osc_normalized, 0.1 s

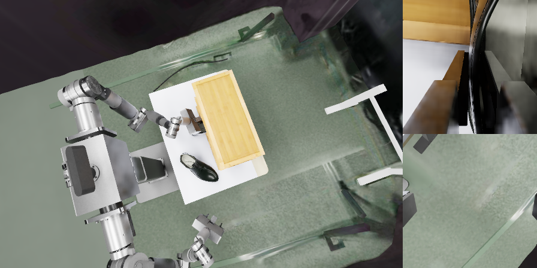R 384 -418 151, 33 0 -94, 62 -75 22, 80. L 487 166 79, 41 5 -91, 9 -100 -1, 7. Camera 403 -119 1358, 6 16 -99, 95 -33 1

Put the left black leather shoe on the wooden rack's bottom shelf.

[0.000, 0.000, 0.000, 0.000, 0.000, 0.000, -1.00, 0.001, -0.003, -0.003, 0.006, 0.000, -0.007, 1.00]
